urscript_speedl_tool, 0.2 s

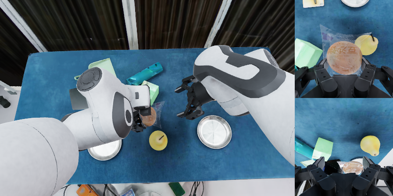R 99 700 268, -59 81 -2, 3 0 -100, 85. L -29 732 230, 34 94 2, 5 0 -100, 70. Camera 851, -2 92 38, 100 2 0

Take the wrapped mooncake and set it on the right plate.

speedl(in_tool([0.000, 0.000, 0.000, 0.00, 0.00, 0.00]), a=5) # right
rq_move(0) # right
speedl(in_tool([0.104, -0.045, 0.016, -0.01, 0.00, 0.04]), a=5) # left
rq_move(45) # left
